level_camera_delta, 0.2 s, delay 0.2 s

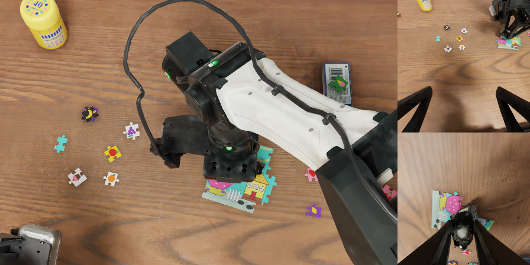R 4 820 305, 2 100 -2, 10 2 99, 31. L -208 730 143, 21 69 69, 97 -4 -25, 91. Camera 850, -5 92 40, 100 5 0

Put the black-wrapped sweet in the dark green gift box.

R557410511504538501497 L500500500
